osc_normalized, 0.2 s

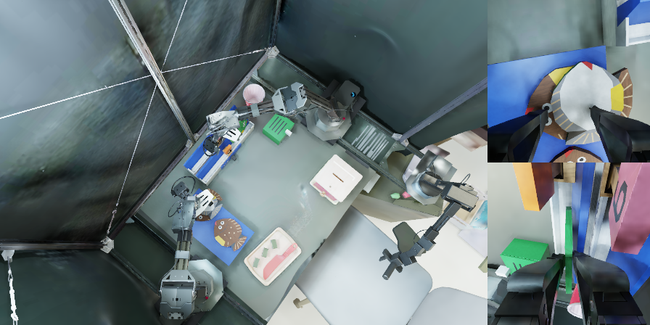R 281 -133 125, -20 -31 -93, 98 1 -21, 7. L 178 211 112, -2 -9 -100, -15 -98 9, 51. Camera -40 195 1511, 14 -17 -97, -78 -62 -1

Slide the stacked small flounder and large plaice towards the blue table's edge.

[0.000, 0.000, 0.000, 0.000, 0.000, 0.000, 1.00, -0.009, -0.039, 0.011, 0.000, 0.000, 0.000, -0.71]
